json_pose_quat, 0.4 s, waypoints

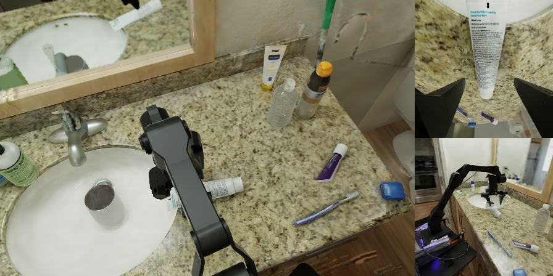R 375 -191 71, -14 -32 -94, 85 -53 6, 74. Camera 146 0 758, 39 -35 -85, -67 -74 -1
{"arm": {"position": [0.375, -0.191, 0.071], "rotation": [0.109, 0.864, 0.472, -0.138], "gripper": 0.074}}

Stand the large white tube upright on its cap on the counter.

{"arm": {"position": [0.370, -0.197, 0.051], "rotation": [0.107, 0.864, 0.472, -0.140], "gripper": 0.073}}
